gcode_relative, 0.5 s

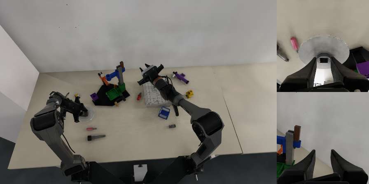R 477 -65 270, 88 45 -18, 48 -84 27, 30. L 324 311 42, 4 -42 -91, 100 9 0, 28. Camera -130 5 992, 53 -3 -85, -6 -100 0

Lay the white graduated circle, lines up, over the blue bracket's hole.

T1 G91 G1 X-11.4 Y13.5 Z-25.2 A-10.9 B-4.2 C6.2 S29.9
T2 G91 G1 X16.7 Y-56.4 Z28.4 A-5.5 B-8.8 C-5.4 S0.0
